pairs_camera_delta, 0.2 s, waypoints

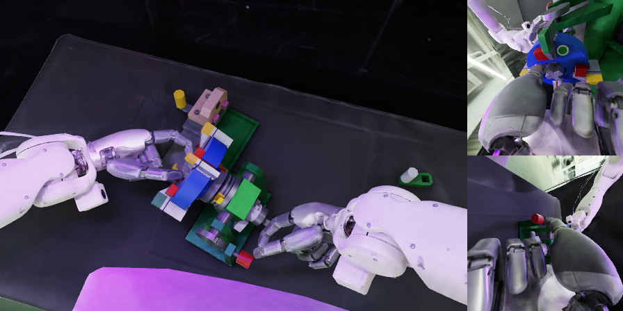R 48 160 667, -81 54 24, -24 6 -97, 36, tips -47 -71 200, -42 -113 200, -21 -75 99, -2 -79 92, 15 -87 82. L -93 19 702, 90 44 3, 27 -60 75, 41, tips -49 73 199, -49 125 200, -20 75 102, 0 77 96, 19 83 84. Camera 796, 0 -40 -92

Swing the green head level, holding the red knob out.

R: position x=+0 y=+0 z=+0 grip=+2 thumb thumb_x=+0 thumb_y=+0 thumb_z=+0 index index_x=+0 index_y=+0 index_z=+0 little little_x=+0 little_y=+0 little_z=+0 | L: position x=-2 y=+1 z=+4 rotation rx=-2.5 ry=+1.2 rz=-1.1 grip=-41 thumb thumb_x=+0 thumb_y=+0 thumb_z=+0 index index_x=+0 index_y=+0 index_z=+0 middle middle_x=+0 middle_y=+0 middle_z=+0 ring ring_x=+0 ring_y=+0 ring_z=+0
